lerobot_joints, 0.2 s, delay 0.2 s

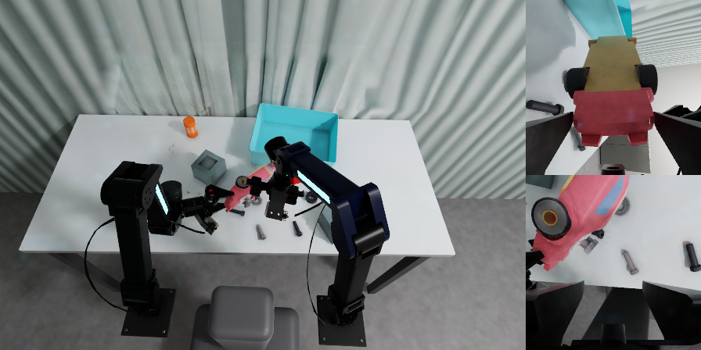R joints 27 104 76 -54 -15 -149, 300 -47 182, -1 29 -96, -5 -96 -29, 65. L joints -4 122 28 65 60 124, 327 81 120, 38 -89 -24, -4 -28 96, 91. Camera -142 -32 1003, 54 0 -84, 4 -100 2
{"right_j1.pos": 27.5, "right_j2.pos": 104.1, "right_j3.pos": 76.2, "right_j4.pos": -54.3, "right_j5.pos": -15.5, "right_j6.pos": -148.9, "right_grip.pos": 67, "left_j1.pos": -3.7, "left_j2.pos": 121.9, "left_j3.pos": 27.6, "left_j4.pos": 65.2, "left_j5.pos": 59.8, "left_j6.pos": 124.3, "left_grip.pos": 95}

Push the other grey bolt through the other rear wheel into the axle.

{"right_j1.pos": 37.2, "right_j2.pos": 99.0, "right_j3.pos": 46.7, "right_j4.pos": -15.6, "right_j5.pos": -0.7, "right_j6.pos": -157.8, "right_grip.pos": 68, "left_j1.pos": -3.7, "left_j2.pos": 121.9, "left_j3.pos": 27.6, "left_j4.pos": 65.2, "left_j5.pos": 59.8, "left_j6.pos": 124.3, "left_grip.pos": 54}
